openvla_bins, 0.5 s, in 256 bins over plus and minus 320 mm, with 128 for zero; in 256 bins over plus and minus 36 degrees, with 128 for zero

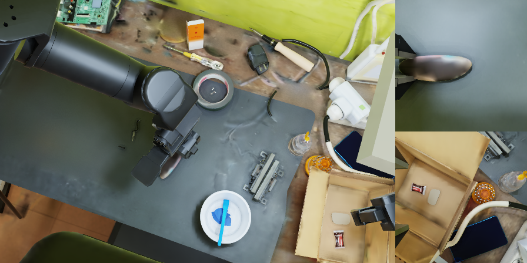R 336 151 679, -1 27 96, 96 -27 8, 69. L -41 41 875, 0 27 96, -81 -56 16, 22. Camera 873, 0 -27 -96

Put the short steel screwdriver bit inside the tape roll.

128 128 128 128 128 128 168 128 125 118 128 128 127 84
